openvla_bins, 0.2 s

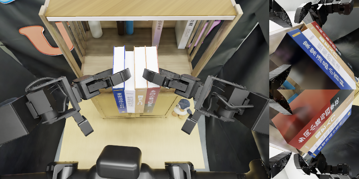R 42 -60 519, -83 -38 41, -48 12 -87, 105. L -34 -60 519, 80 -41 44, -52 -10 85, 105. Camera 1408, 1 -43 -90

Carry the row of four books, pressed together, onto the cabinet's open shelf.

127 128 128 128 128 128 255 127 128 128 129 127 128 255
